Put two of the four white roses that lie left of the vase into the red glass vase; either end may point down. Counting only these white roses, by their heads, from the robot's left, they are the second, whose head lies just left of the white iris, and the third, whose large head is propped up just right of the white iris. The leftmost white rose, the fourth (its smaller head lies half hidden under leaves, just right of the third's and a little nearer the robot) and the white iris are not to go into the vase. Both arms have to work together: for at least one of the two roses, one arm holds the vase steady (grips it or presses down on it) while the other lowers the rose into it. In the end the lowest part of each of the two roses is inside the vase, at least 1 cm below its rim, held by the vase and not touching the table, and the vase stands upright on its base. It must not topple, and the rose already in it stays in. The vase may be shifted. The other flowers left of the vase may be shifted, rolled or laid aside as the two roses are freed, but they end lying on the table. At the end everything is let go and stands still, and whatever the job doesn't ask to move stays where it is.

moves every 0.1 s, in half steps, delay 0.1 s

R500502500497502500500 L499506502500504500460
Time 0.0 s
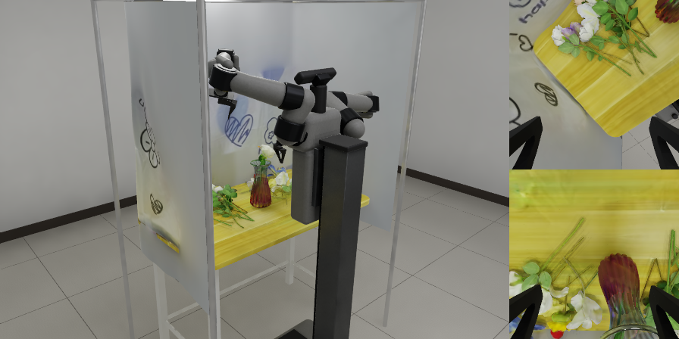C521 R539669726501600498424499435089e623604723 L463610693481595523598520497089e477558608

R502502507496506502500 L502510504500508503460
R502504507489510504500 L504524508502514504460e497504495
R505508510483516504500 L501534508502518504464e496508492
R504512514477522509500e505478494 L500546513502526507480
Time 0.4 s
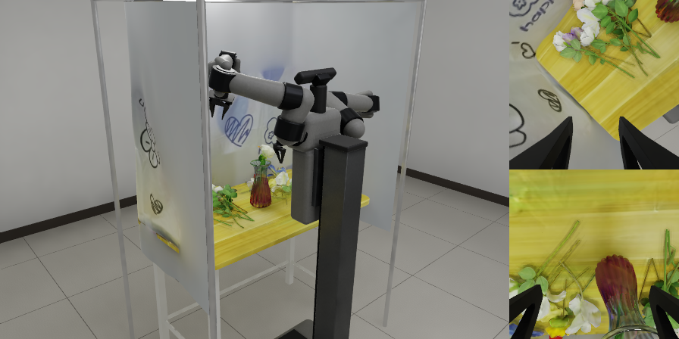C521 R538670726498600492421494439089e623603723 L463613695480595526597523490031e476560607

R504514514473526511500e505478494 L500552518504532511494
R507512522468530510500 L500570521504540511500
R502510520464534514500 L499576523504544511500e489524482
R506518518463534513500 L499580520502544513500e495518485
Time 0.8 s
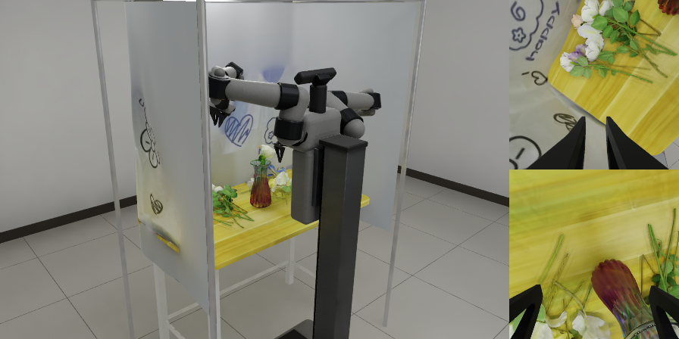C521 R538673728486595472412475459089e624601722 L462624700479592534588533466017e472565605

R508518515461532512500 L499574520503544515500
R507518516463534513500 L501570527505546515500
R503518515463534513500 L502578523504546514500
R505518512460532513500 L502582520502544513500
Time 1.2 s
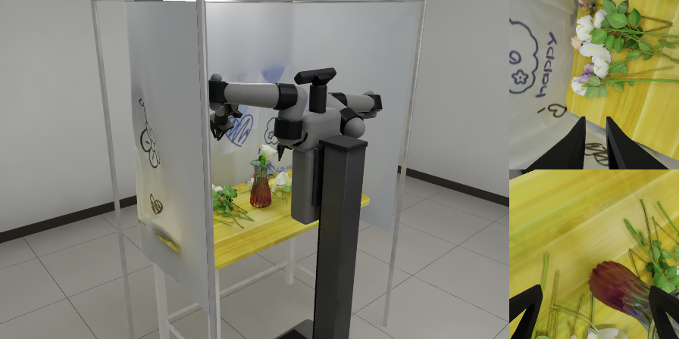C521 R539676732468583454409459490089e625604721 L461639705481588544568544441017e470569603

R504518514461532515500 L499578523502544513500
R498518512461534515500 L496576526504544514500
R495518512461534515500 L502580525504546514500
R494518513460532516500 L509580526504548514500
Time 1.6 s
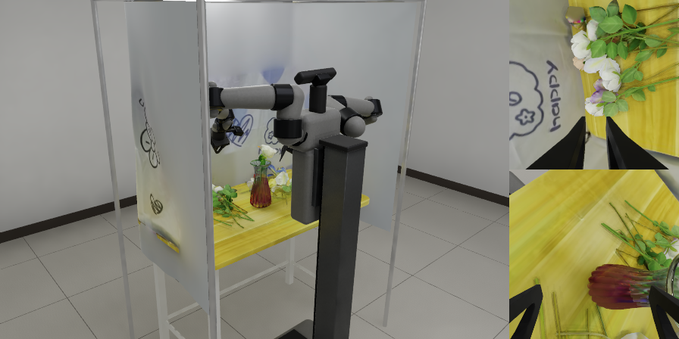C521 R539680736446562443416453528089e625611721 L460657710488584552536553423017e467577606

R491516513460532516500 L505578528504546514500
R488518511461532515500 L507578529504546514500
R487518510461532515500 L508580531505546515500
R484518513461534515500 L509580529504546514500
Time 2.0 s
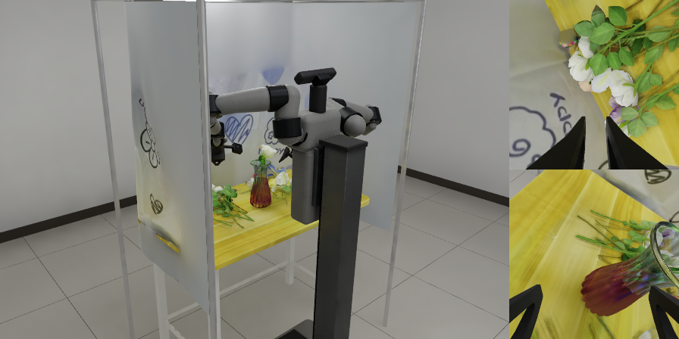C521 R537683739427539444432456559089e625619719 L459672716496582558503558418017e464585612

R484518513461534515500 L511580527504548514500
R484518515461534515500 L511578530505548515500
R486520517461534515500 L513580532505546512500
R486520517461534515500 L514576533505546512500
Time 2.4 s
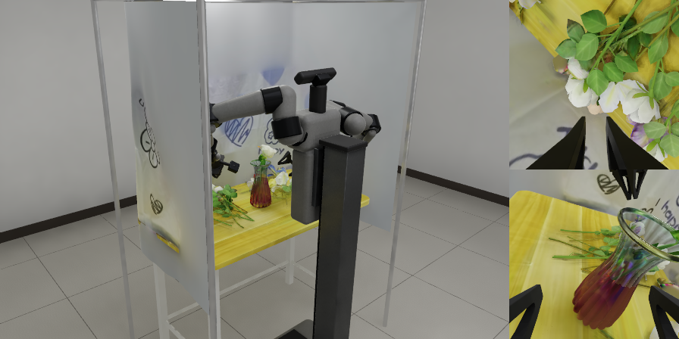C521 R534685741413519454450468580089e624626717 L459687719505581559473558423017e463594621

R486520517461534515500 L514572536505548512500
R486520517466532513500 L515566531505544510500
R490518515467530511500 L517560530505538510500
R491514513474524509500 L518548526505530507500
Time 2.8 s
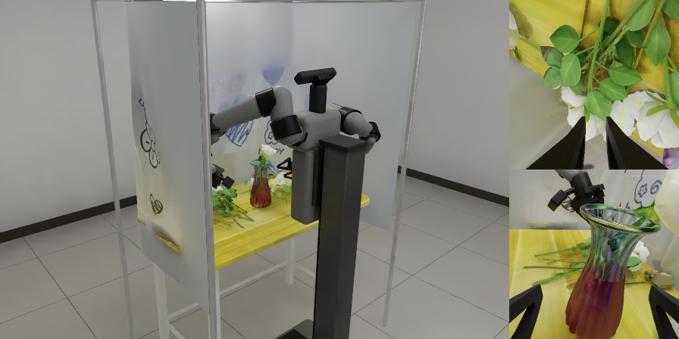C521 R530689745403499475476489596089e624634714 L458703724516581557442554439017e465606634

R494512510478518507500 L516538524505524504500
R495506509485512505500 L516524519503518503500
R498506506492510504500 L512514513502512501500
R500502506496506502500 L512504510503506500500
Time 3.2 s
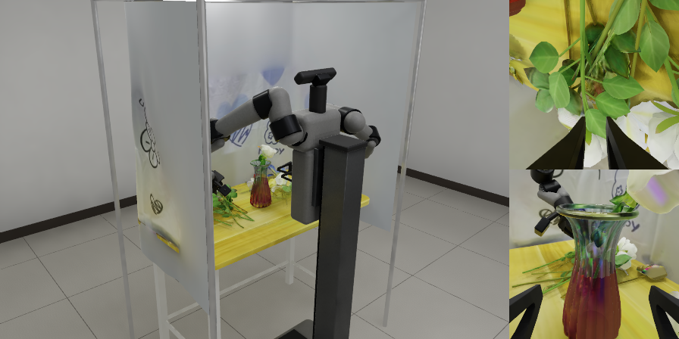C521 R529691746401494484484498599089e624637713 L458709727520581556434553447017e467612640

L509498508
L507498504
L508498506
L505498507
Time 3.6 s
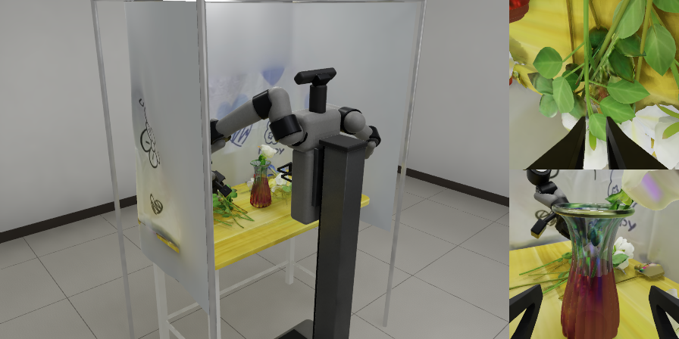C521 R529691747401493486486500599089e624638712 L460709727521580556433553448017e468613641

L505500504
L503500503
hold
L503500503
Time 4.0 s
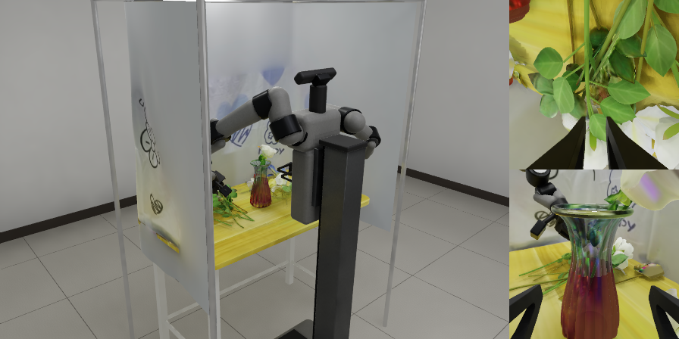C521 R529691747401493486486500599089e624638712 L460709727521580556433554449017e468613641

L503500503
hold
hold
hold
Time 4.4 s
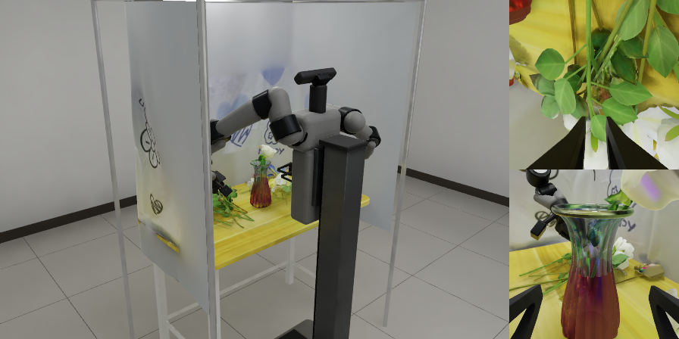C521 R529691747401493486486500599089e624638712 L460709727521580556433554449017e468613642

hold
R485500496 L505506507
R474500491 L510516513
R455502488 L515528523
R443502481 L518534528
R438500484 L519534524
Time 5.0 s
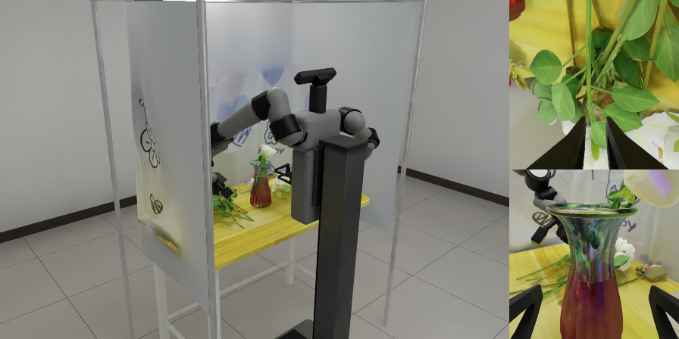C521 R523692745401493487487502599089e621640712 L461713732520580557433553449017e471617646

R439500488 L519532521
R447502492 L515528516e517532517
R452502491 L512522513e512528513
R463506495 L510524506
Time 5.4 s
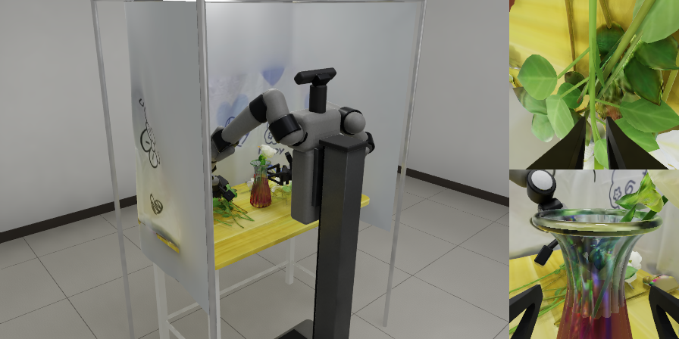C521 R512691743401491487486501599089e617645712 L463718737520579558433554450017e475623651

R467506496 L510524506
R474504496 L510516506
R479504498 L512512508
R488506498 L507508504
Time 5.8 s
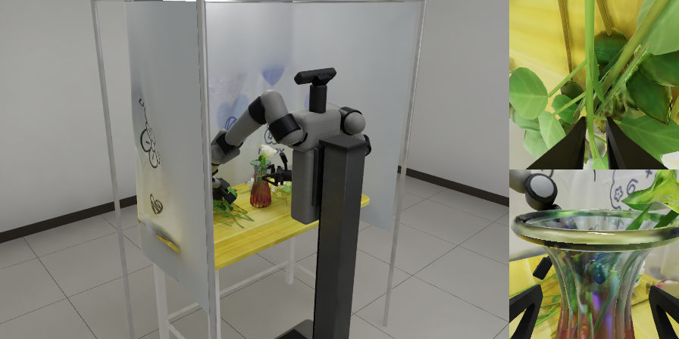C521 R507692742401491487486502599089e614647711 L464721738520579557432554449017e478626654

R494504500 L504504498e494508492
L503502497e490506487
L501504493
L490508487
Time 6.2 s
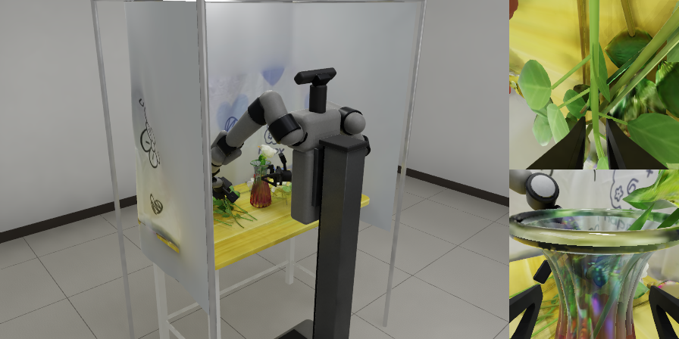C521 R506692742401491487486502599089e614647711 L466721740522578558433555451017e478627654

L489506488
L497502495
L497500497
hold
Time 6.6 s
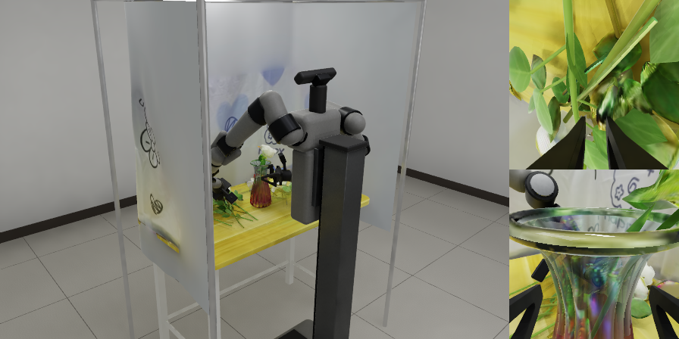C521 R506692742401492486486500599089e614647712 L465722739521579557433554450017e478627654

hold
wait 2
L506498500
L512496502
L515494504
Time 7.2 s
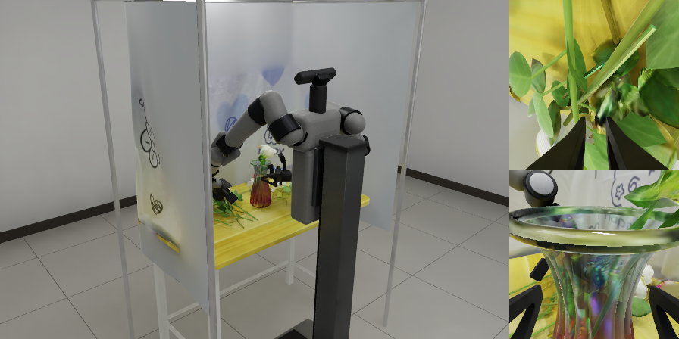C521 R506692742401492486486500599089e614647712 L466722738522580556433554449017e477627653

L512492508
L509492508
L508496509e495508490
L505504510e501514498
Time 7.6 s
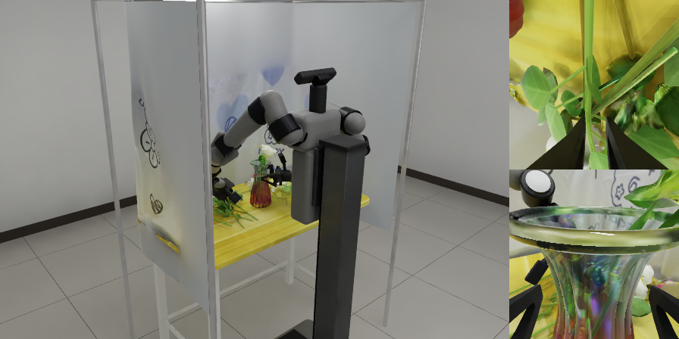C521 R506692742401492486486500599089e614647712 L470721739522580556433554449017e476627651

L504510511
L508518506
L518512513
L520504514
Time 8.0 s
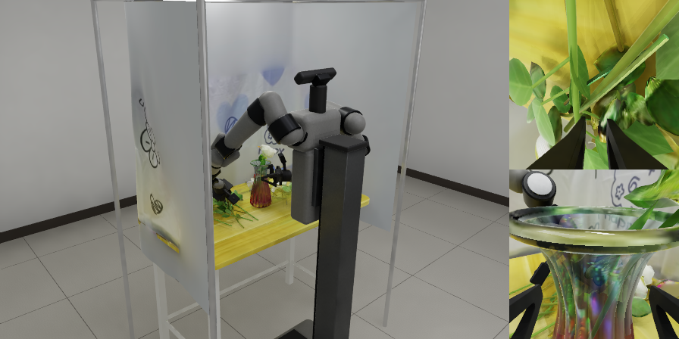C521 R506692742401492486486500599089e614647712 L467723739519581556433552448017e477628652

L516500509
L509500505
L509500505
L509500505e500506497
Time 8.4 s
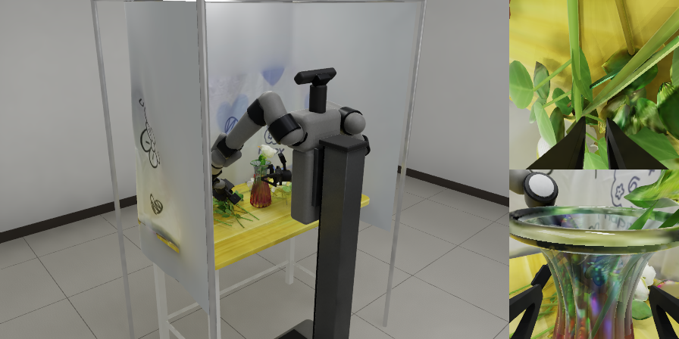C521 R506692742401492486486500599089e614647712 L468724740520580556433553448017e478629653

L510498503
L509500502
L496502499
L494500498
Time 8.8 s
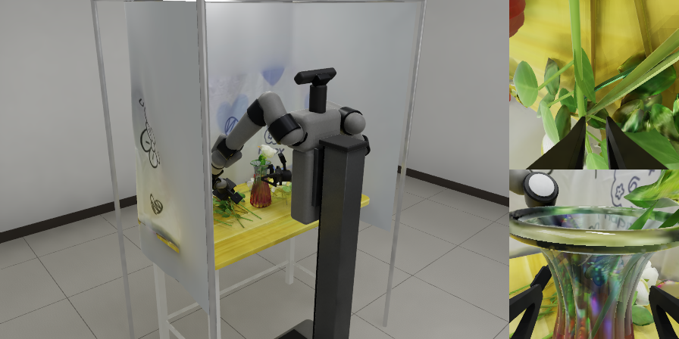C521 R506692742401492486486500599089e614647712 L471723741522579557433554450017e478629653

hold
hold
hold
hold
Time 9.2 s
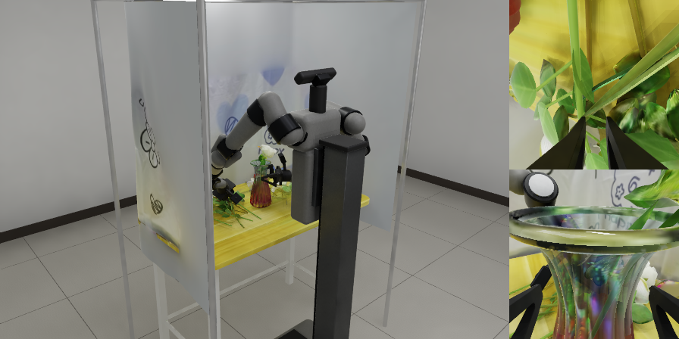C521 R506692742401492486486500599089e614647712 L470723741521580557433554450017e478629653

hold
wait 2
L498494496
L496488492
L499488492500498503500
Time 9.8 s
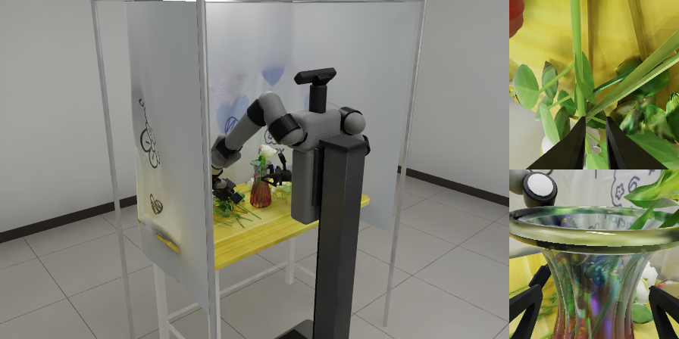C521 R506692742401492486486500599089e614647712 L471723740522580556433555449017e477629652

L500484500503496505500
L507484504506496505500
L509486502506496505500
L501494498
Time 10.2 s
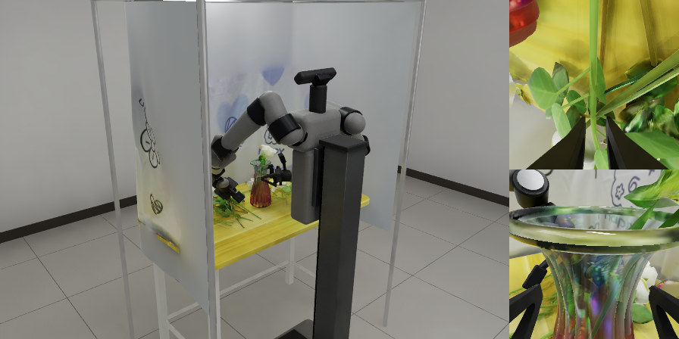C521 R506692742401492486486500599089e614647712 L473721740519579559433554449017e474628647

L496498499
L494498500
L494498500
L494498500
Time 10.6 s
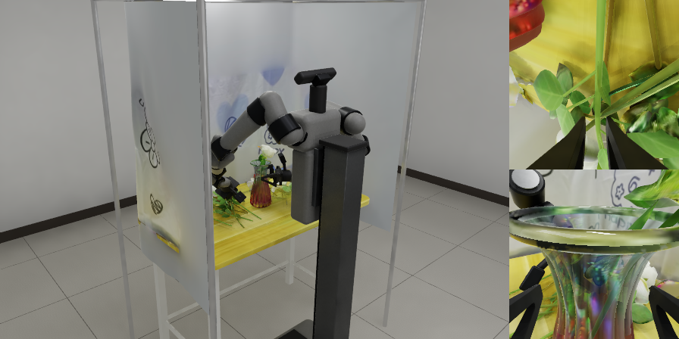C521 R506692742401492486486500599089e614647712 L474720740518578559433554449017e473628645

L496498502
hold
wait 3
L500502503
L500506506
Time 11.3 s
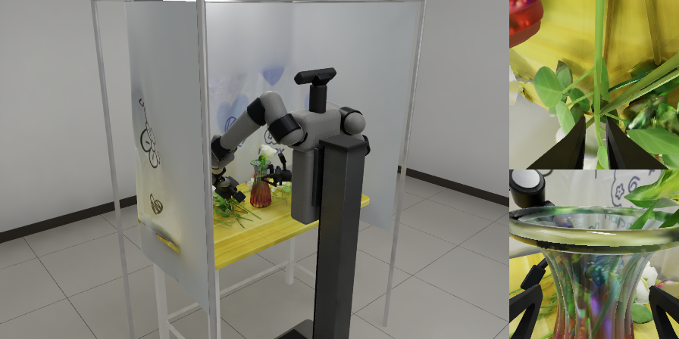C521 R506692742401492486486500599089e614647712 L473720740518578560433554449017e473628645

L499510507
L508508515
L514506517
L515510513
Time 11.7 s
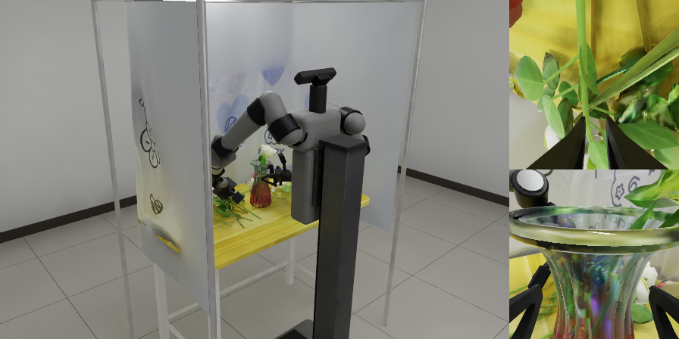C521 R506692742401492486486500599089e614647712 L470722742515579560433552448017e474629648

L512510510
L512506510
L515502507
L514502502
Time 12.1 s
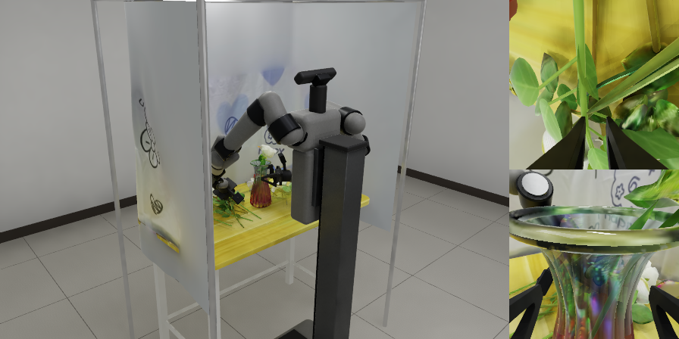C521 R506692742401492486486500599089e614647712 L470723743515579560433553448017e476630650

L513502500
L510502501
L511504499
L510502501
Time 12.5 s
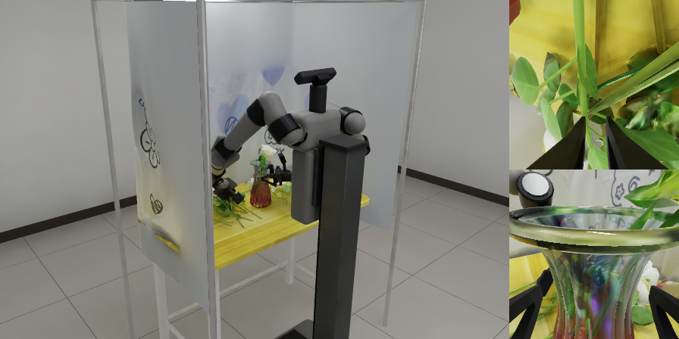C521 R506692742401492486486500599089e614647712 L471723743516578560433553449017e477630650

L506502500
L506502500
hold
hold
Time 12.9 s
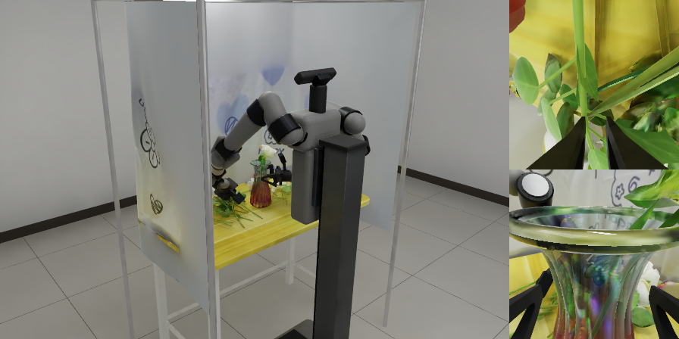C521 R506692742401492486486500599089e614647712 L472723743517578560433554449017e477630650

hold
L498496496500500500495
L496490492500500500495
L500484494493498505500
L488486492488494511500
L490480502487494515500
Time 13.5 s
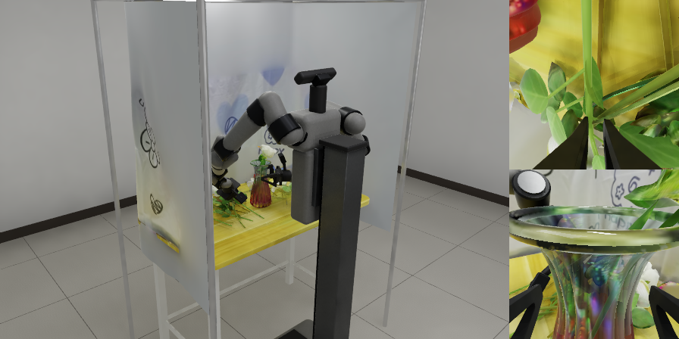C521 R506692742401492486486500599089e614647712 L475722742517580557432552448012e475629649

L493482505486492517500
L492488504494494510500
L487492502
L481498497
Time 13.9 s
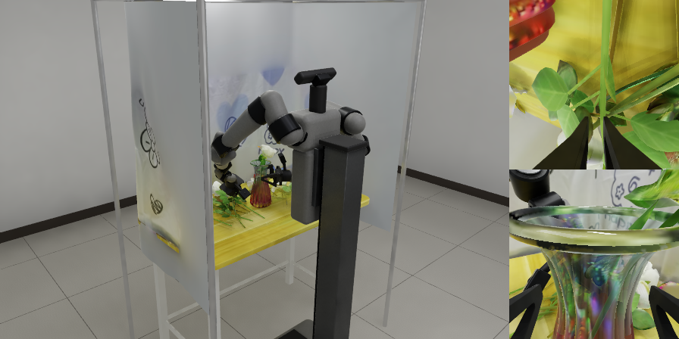C521 R506692742401492486486500599089e614647712 L477720743510585552430543443012e474626649

L484498497
L486498498
L486498498
L488498498
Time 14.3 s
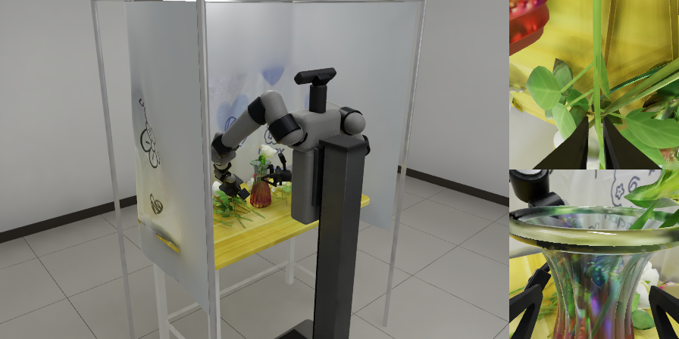C521 R506692742401492486486500599089e614647712 L476720743510585552430543443012e474626648

L493498499
L496498499
hold
hold
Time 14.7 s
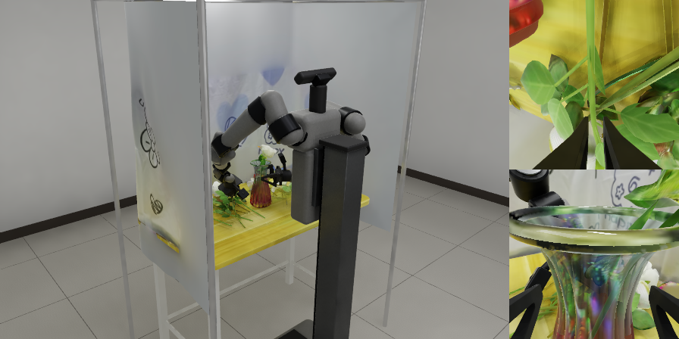C521 R506692742401492486486500599089e614647712 L475720743509585552431543442012e474626648

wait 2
L502500501
L500500503
L503500505
L504500508
L504506508
L508508512
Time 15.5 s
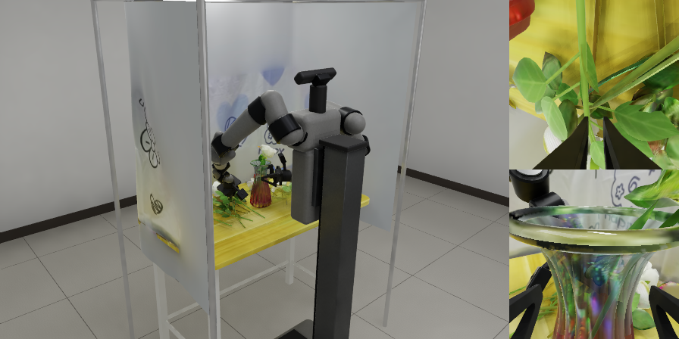C521 R506692742401492486486500599089e614647712 L473721742507585551431541441012e474626649

L513508516
L517512514
L518512510
L515508510
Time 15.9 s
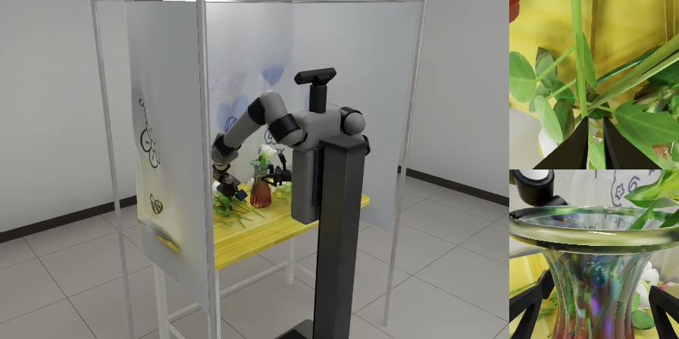C521 R506692742401492486486500599089e614647712 L472722744506585552431541441012e476627651

L515504507
L515504504
L513502503
L513502503
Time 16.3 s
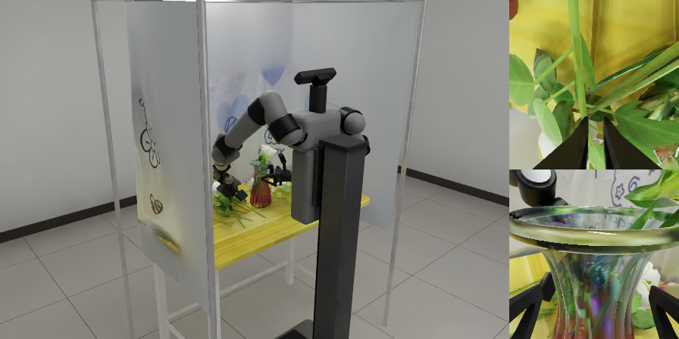C521 R506692742401492486486500599089e614647712 L472723745506585552431541441012e477628652

L514502502
L514502502
L512502502
L510502501
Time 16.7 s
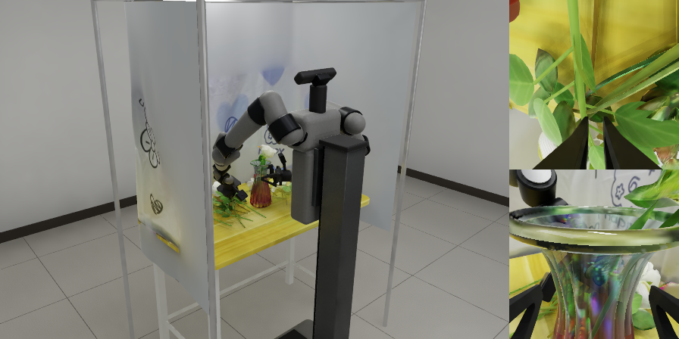C521 R506692742401492486486500599089e614647712 L473723746507585552431542441012e477628652

L507502501
hold
hold
L501496496495500496500
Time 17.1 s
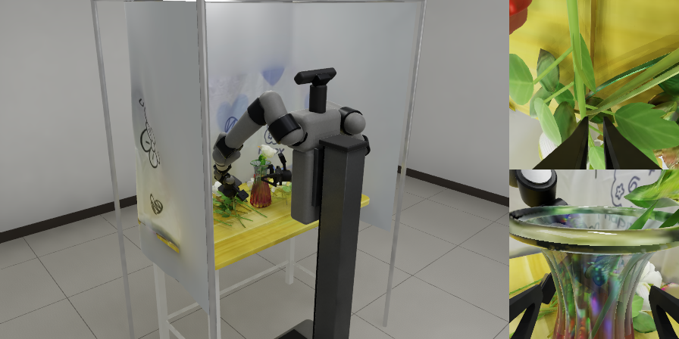C521 R506692742401492486486500599089e614647712 L474723746508585552431542442012e478628653

L501492493492500494500
L498486499493498496500
L499482502494496498500
L502480507
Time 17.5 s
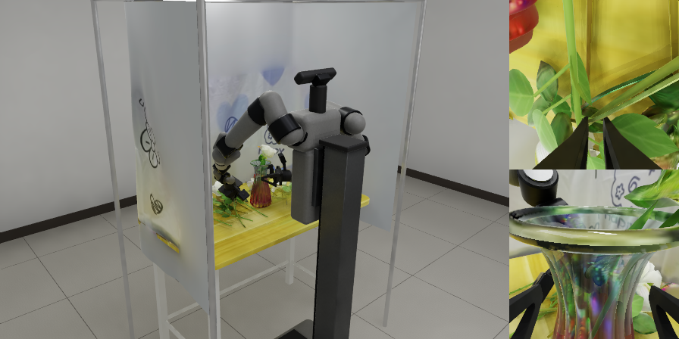C521 R506692742401492486486500599089e614647712 L476723743512587547432542440012e478628653

L506482505
L494492500
L483498496
L480498499
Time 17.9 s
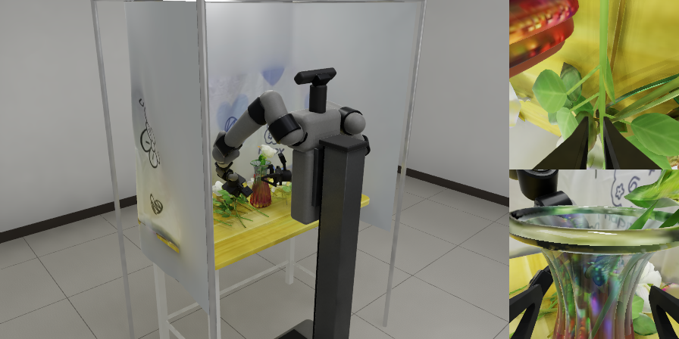C521 R506692742401492486486500599089e614647712 L480721745514587547432543440012e477627653

L482496500
L483496499
L483496499
L486498498
L496498502
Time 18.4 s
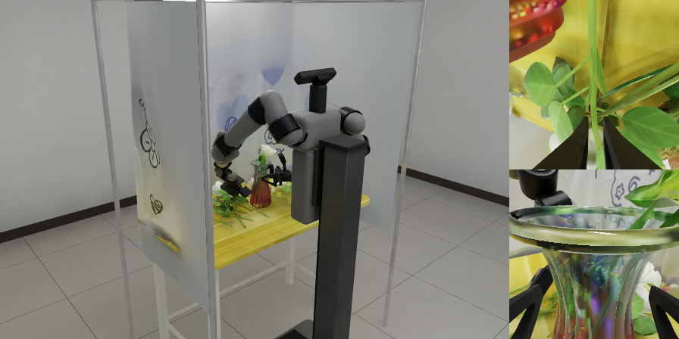C521 R506692742401492486486500599089e614647712 L478721744512587547433542439012e477626652

hold
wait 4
L502502501500498500506
L502504504500498500506
L505508504502498501500
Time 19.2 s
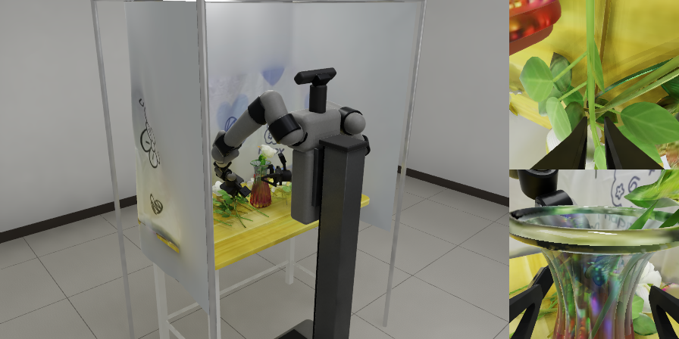C521 R506692742401492486486500599089e614647712 L477720745511587547433542438015e477626652

L503510505503496503500
L505510507503496503500
L509514505503496503500
L510512506
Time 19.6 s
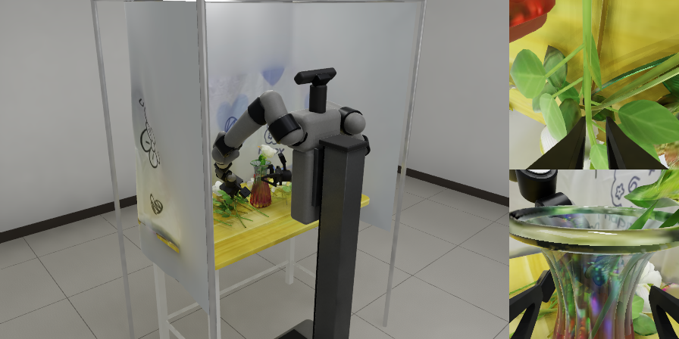C521 R506692742401492486486500599089e614647712 L476721746507587549435542437017e477627652

L510512506503498503500
L509506505
L506506500
L506502500
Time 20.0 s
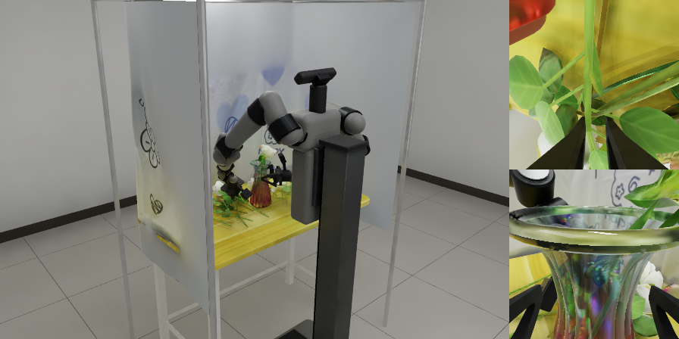C521 R506692742401492486486500599089e614647712 L477723747505586551435542436017e478629652

hold
hold
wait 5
R498500499500500500460 L500502503500500500484
R498500499500500500460 L502504504500500500484
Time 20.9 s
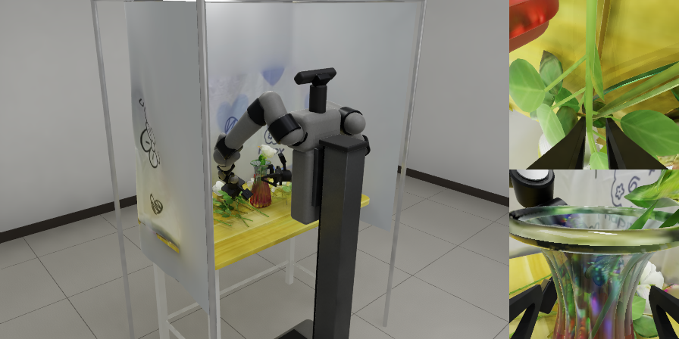C521 R506692742401492486486500599074e614647712 L477723747505586551435542437004e478629652

R497500500500500500474 L503504505
R496500499500500500486 L505504504
R497500500500500500486 L503494500
R498500499500500500486 L503484497503500500500
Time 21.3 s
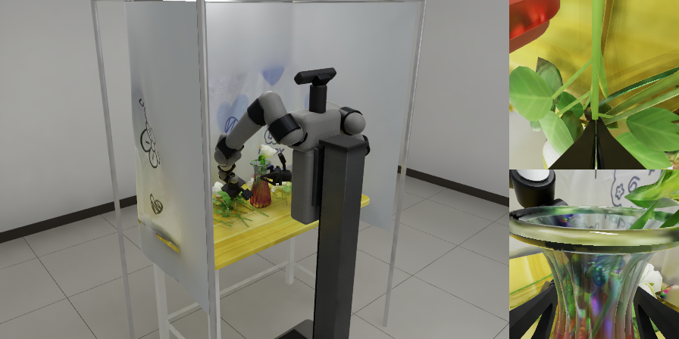C521 R506692742401492486486500599063e613647712 L478723748505586551434541437000e477628652

L503456497507502501500
L488440490509502505500
L490412487516504509500
L490396484521506510500
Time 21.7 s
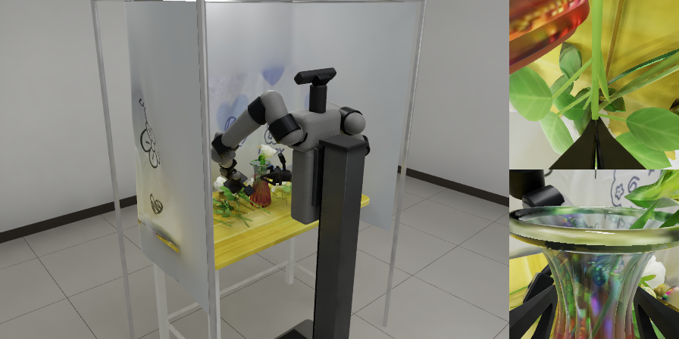C521 R506692742401492486486500599063e613647712 L480715747505583556432544441000e473625646

L491386474527508512500
L492376472531508516500
L502374467532510514500e472410440
L500372469534510516500e483408446
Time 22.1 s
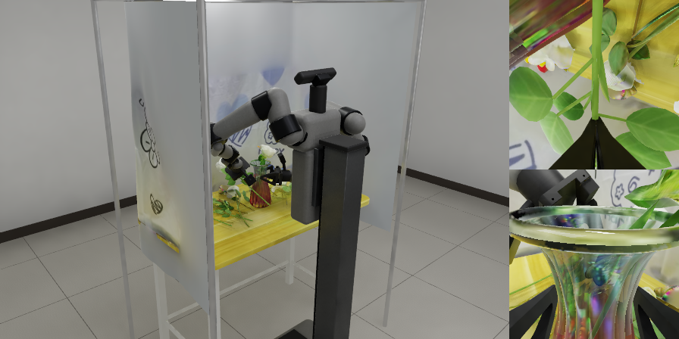C521 R505692742401492486486500599063e613647712 L482692742503571571425548455000e464612633

L506366474535510517500
L524360478537514515500
L539360478538518514500
L539358478540518515500
